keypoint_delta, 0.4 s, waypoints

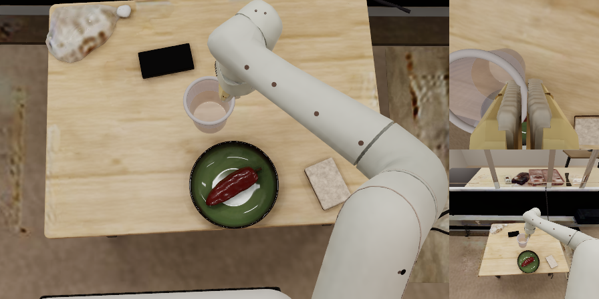R 12 1189 424, -11 99 -4, 95 12 28, 13. Camera 1355, 0 97 25, 100 0 0

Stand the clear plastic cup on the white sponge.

R607499460510501509486498497
